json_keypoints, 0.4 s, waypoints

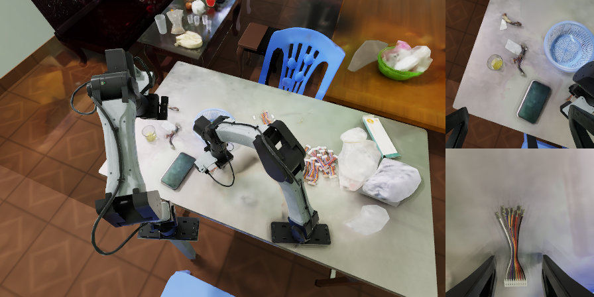R 259 67 18, 0 0 -100, 72 70 1, 46. L 269 277 319, 48 2 -88, 1 -100 -2, 98. Camera -186 34 884, 51 2 -86, 4 -100 0
{"right": {"points": [258.7, 66.3, 137.9, 235.4, 43.9, 17.7, 282.8, 89.8, 18.0]}, "left": {"points": [211.6, 274.1, 423.7, 269.7, 217.4, 317.4, 269.0, 335.6, 319.8]}}

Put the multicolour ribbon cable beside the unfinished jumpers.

{"right": {"points": [255.4, 65.5, 130.3, 230.6, 40.1, 10.9, 277.8, 87.5, 9.7]}, "left": {"points": [211.5, 274.1, 423.9, 269.7, 217.4, 317.6, 269.0, 335.5, 319.9]}}
